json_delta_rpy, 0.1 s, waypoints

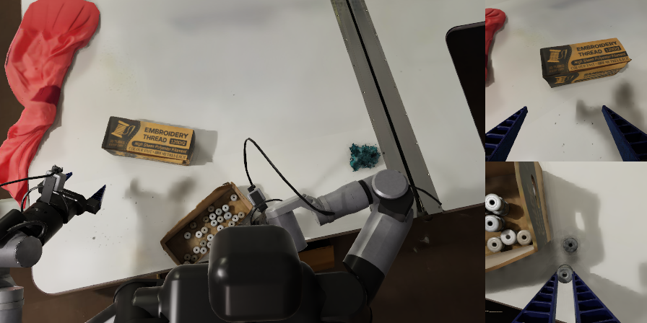R 238 -88 41, 27 15 -95, 49 -87 1, 20. L 339 417 222, 74 -31 -60, -39 -92 -1, 103. Camera 71 -1 1221, 29 -2 -96, -5 -100 1

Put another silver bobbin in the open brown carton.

{"right": {"position": {"x": 4.9, "y": 25.8, "z": 84.0}, "rotation": {"roll": -2.4, "pitch": 4.2, "yaw": 0.1}, "grip": 0.08}}
